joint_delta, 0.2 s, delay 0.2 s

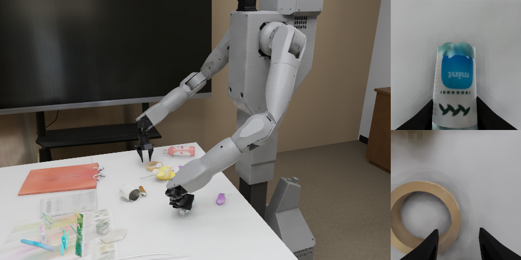R joints -23 -40 46 64 18 -7 60, 538 -312 58, 1 27 -96, 100 -3 0, 42. L joints 30 26 -54 -43 -15 -42 76, 476 186 23, -44 -48 -76, -74 67 0, 40. Torso joints -100. Base. Camera 978 1535 929, -35 -87 -34, -93 38 0

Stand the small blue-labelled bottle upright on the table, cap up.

R500500500500500500500499 L480546496379457589480460 B500500500
